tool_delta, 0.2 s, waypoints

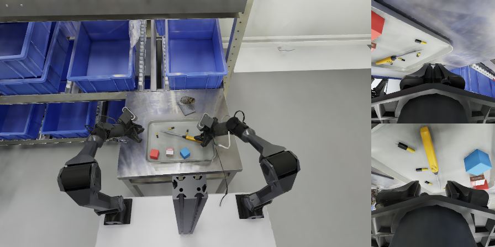R 79 851 496, -62 74 27, -42 -2 -91, 39. L -210 837 512, 52 70 50, -69 -1 73, 0. Camera 942, 1 84 55, 100 -1 0

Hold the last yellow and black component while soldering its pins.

R495497498501499499501
